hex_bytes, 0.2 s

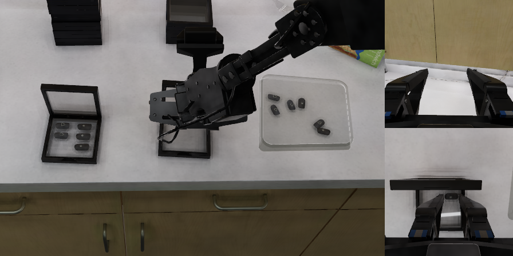R 67 674 467, 6 88 47, 100 -7 0, 25. L -367 214 219, -27 -10 96, 96 2 28, 65. Camera 701, 7 83 55, 100 -9 0

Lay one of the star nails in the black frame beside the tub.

800800800800800800728800800800800800800000
